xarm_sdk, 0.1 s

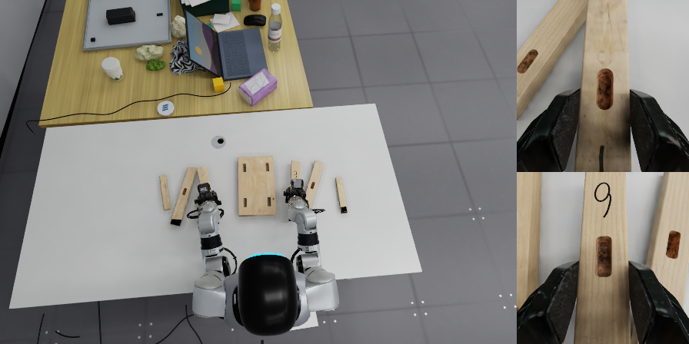R 366 -133 46, 69 -10 -71, -13 -99 1, 35. L 365 190 46, 68 17 -72, 22 -98 -2, 35. Camera -15 14 1132, 39 -1 -92, -5 -100 -1
right.set_servo_cartesian([366.2, -133.3, 46.1, 179.0, -44.4, -6.8])
right.set_gripper_position(360)
left.set_servo_cartesian([365.0, 189.7, 46.2, -178.6, -44.1, 11.8])
left.set_gripper_position(360)

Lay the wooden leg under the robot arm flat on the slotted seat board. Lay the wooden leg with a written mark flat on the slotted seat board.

right.set_servo_cartesian([366.9, -130.8, 47.9, 180.3, -44.6, -7.9])
right.set_gripper_position(273)
left.set_servo_cartesian([366.7, 187.7, 49.2, -179.9, -44.5, 12.6])
left.set_gripper_position(276)
